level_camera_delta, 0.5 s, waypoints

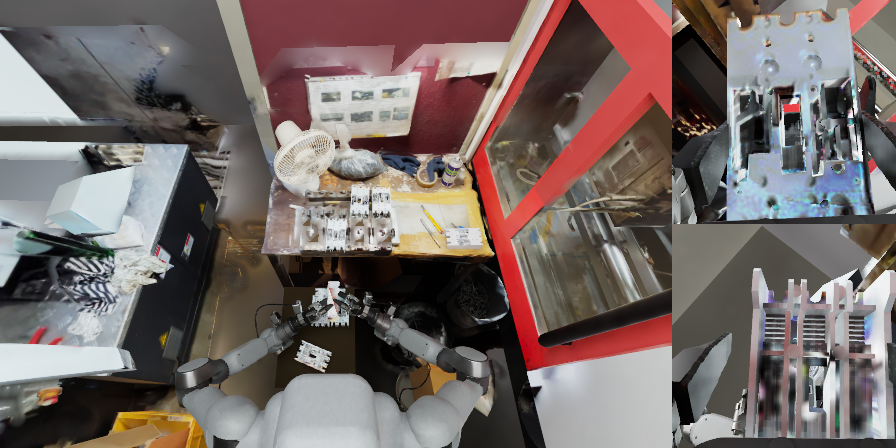R -35 1235 372, -86 -34 37, -3 77 63, 91. L -43 1260 354, 85 -31 42, 2 -79 -61, 74. Camera 1229, -2 87 49, 100 2 0

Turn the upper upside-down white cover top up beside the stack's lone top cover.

R564549440513498474501 L500504498505506511459
